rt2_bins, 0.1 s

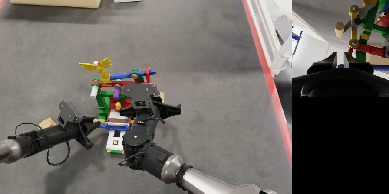R 409 -46 226, 87 -20 -46, 6 95 -30, 13. L 400 152 77, 56 -67 -49, 76 65 -1, 16. Camera 22 -23 795, 56 0 -83, 1 -100 0

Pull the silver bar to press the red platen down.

0 128 128 128 128 128 128 221 120 128 127 127 129 128 255
